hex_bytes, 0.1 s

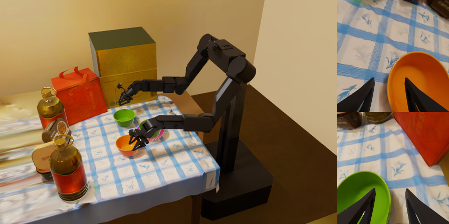R -336 1121 1751, -70 63 -33, -25 22 94, 47. L -210 1140 1314, -66 72 -20, -50 -22 84, 48. Camera 1243, 0 56 83, 100 0 0

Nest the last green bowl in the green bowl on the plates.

7FC7FC7FF80080080085480080080080080080084D
